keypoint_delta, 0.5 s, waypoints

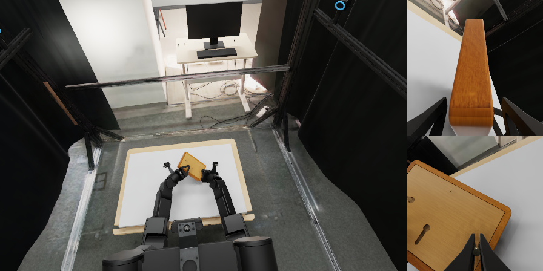R -40 1135 686, -51 38 77, 79 55 25, 6. L -146 1101 686, 57 23 79, 58 -80 -18, 58. Camera 1202, -3 76 65, 100 3 0

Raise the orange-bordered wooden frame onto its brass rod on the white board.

R500500500504503501496497499 L499500500467548511534455489
